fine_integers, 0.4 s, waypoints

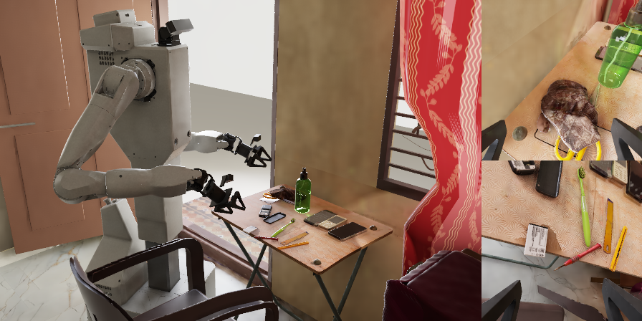R 461 -186 117, 55 47 -69, 84 -30 46, 69. L 443 256 157, 93 1 -37, 1 -100 0, 89. Camera 1027 -1642 889, -33 88 -34, 94 35 0
46137,-18634,11677,-22041,-18626,-12313,6938,44317,25599,15673,-25921,-152,-17551,8935

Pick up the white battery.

47404,-17010,10886,-18477,-23729,-9350,7024,44317,25599,15673,-25921,-152,-17551,8913
